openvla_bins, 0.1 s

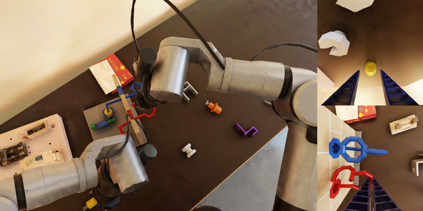R -20 -6 743, -21 19 96, 86 -44 27, 7. L -197 292 724, -40 57 71, 59 76 -28, 45. Camera 810, 0 -35 -94

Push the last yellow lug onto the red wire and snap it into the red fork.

128 128 128 128 128 128 0 126 130 131 128 128 128 114
